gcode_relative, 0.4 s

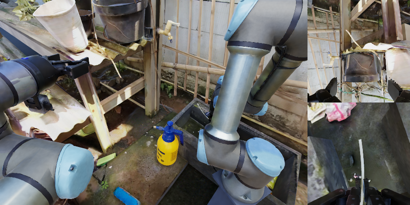R 377 -513 214, 7 -3 -100, -3 100 -3, 8. L 408 149 758, 78 -60 -19, 62 79 5, 88. Camera -86 138 961, 68 -35 -65, -46 -89 0

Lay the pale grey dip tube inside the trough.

T1 G91 G1 X-32.3 Y6.6 Z-105.1 A1.1 B-0.5 C16.7 S0.0
